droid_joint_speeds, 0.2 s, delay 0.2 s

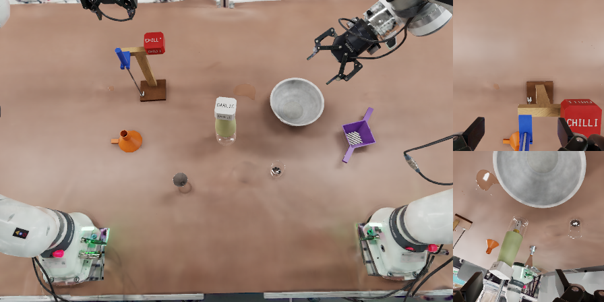R joints 7 1 2 -125 49 103 31, 432 -263 290, -33 69 -64, -75 -61 -26, 85. L joints -19 15 0 -92 2 107 -21, 606 337 332, 0 4 -100, 3 -100 -4, 85. Camera -82 9 1055, 33 0 -94, -1 -100 -1

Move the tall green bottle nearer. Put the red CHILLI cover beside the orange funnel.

[0.07, 0.08, 0.08, -0.16, 0.36, 0.18, -0.01, 0.00, -0.05, 0.02, -0.03, 0.01, 0.00, 0.01, -0.10, 0.00]
